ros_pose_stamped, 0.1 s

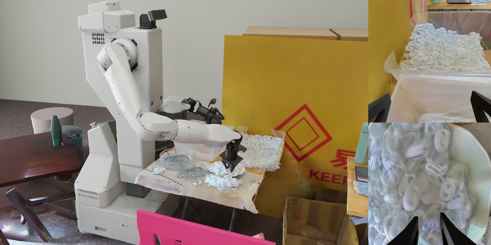R 575 -85 38, -11 30 -95, 89 -39 -22, 23. L 441 247 181, 93 1 -37, 0 -100 -1, 89. Camera 893 -1730 902, -31 89 -34, 94 33 0
right_pose: {position: {x: 0.5746, y: -0.0848, z: 0.0382}, orientation: {x: -0.832, y: -0.530, z: -0.037, w: 0.157}}
right_gripper: {position: 0.0233}
left_pose: {position: {x: 0.4413, y: 0.2469, z: 0.1808}, orientation: {x: -0.827, y: 0.003, z: -0.562, w: 0.005}}
left_gripper: {position: 0.0892}

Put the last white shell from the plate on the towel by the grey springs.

right_pose: {position: {x: 0.5737, y: -0.0858, z: 0.0396}, orientation: {x: -0.832, y: -0.530, z: -0.036, w: 0.158}}
right_gripper: {position: 0.0153}
